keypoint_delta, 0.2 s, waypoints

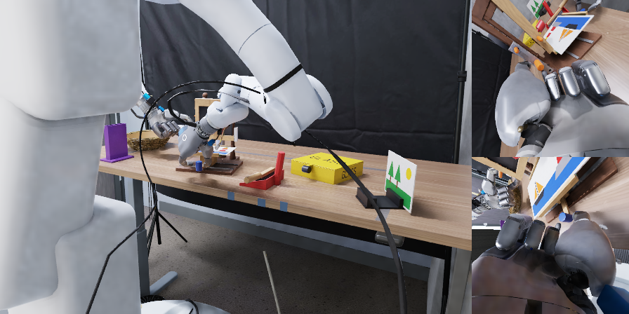R -118 287 1115, 20 64 74, 97 0 -26, 37, tips -49 -142 236, -45 -186 236, -20 -146 137, 1 -147 132, 19 -153 122. L -172 213 1369, 90 -1 -43, 1 100 1, 38, tips -37 146 234, -35 192 234, -8 146 136, 12 148 131, 31 154 121. Camera 336, 0 23 97, 100 -1 0

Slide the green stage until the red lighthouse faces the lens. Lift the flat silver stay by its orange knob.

R500506508495500502504501500t500500500i500500500r500500500 L510502493501505498500496499t500500500i500500500m500500500r500500500
